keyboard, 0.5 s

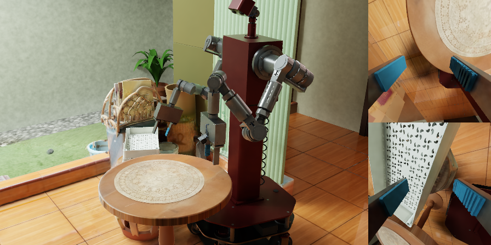R -132 819 2083, -36 93 -6, 84 35 41, 74. L 107 658 1411, -1 100 1, -34 -1 94, 74. Camera 847, 0 34 94, 100 0 0

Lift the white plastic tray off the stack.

R> a15 r22 w45 i7 e16 l3
